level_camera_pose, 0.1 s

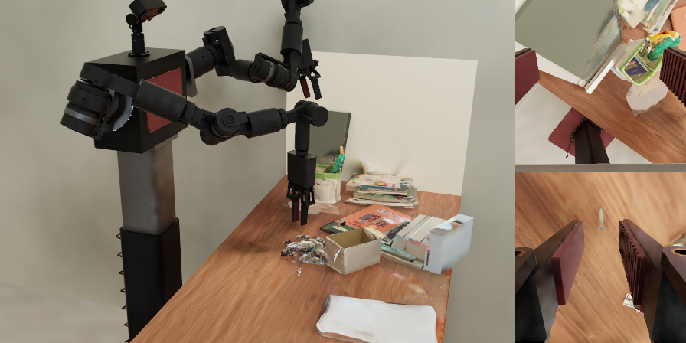R 137 814 1792, 0 100 0, 64 0 -77, 27. L 206 518 2202, 28 96 -8, 34 -17 -93, 86. Camera 860, 0 34 94, 100 0 0
R534703698500600500564500423027 L551629801528596492534483407086

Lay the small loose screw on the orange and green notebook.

R534706698499600499564500423022
